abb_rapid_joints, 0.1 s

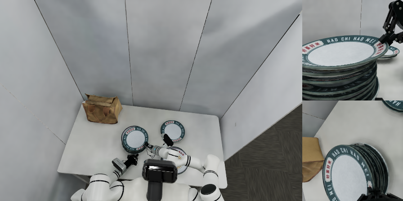R joints 45 109 -138 -102 -156 -62 299, 334 81 136, 40 52 -76, -42 -63 -65, 7. L joints 13 -108 134 55 -1 42 -14, 291 137 35, 76 -55 -35, -59 -81 0, 0. Camera -94 24 1387, 54 3 -84, 8 -100 2
T_ROB_R: MoveAbsJ [45.1,108.6,-138.2,-101.9,-155.9,-61.6,298.8], vmax, fine, tool0;
T_ROB_R: g_MoveTo 6.9;
T_ROB_L: MoveAbsJ [12.7,-108.2,134.0,54.8,-0.8,41.5,-13.9], vmax, fine, tool0;
T_ROB_L: g_MoveTo 0.0;

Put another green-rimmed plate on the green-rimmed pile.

T_ROB_R: MoveAbsJ [44.9,108.1,-138.1,-102.0,-155.1,-61.4,298.5], vmax, fine, tool0;
T_ROB_R: g_MoveTo 19.5;
